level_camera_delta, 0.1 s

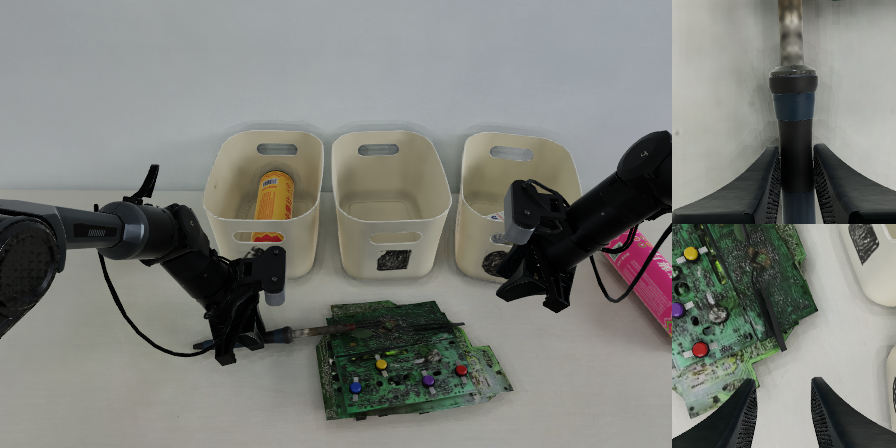R 222 484 426, -47 87 12, 22 -1 98, 32. L -119 594 419, 33 94 2, 5 1 -100, 18. Camera 624, 0 67 74, 100 0 0

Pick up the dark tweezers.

R500501497499500500501 L500500500500500500482
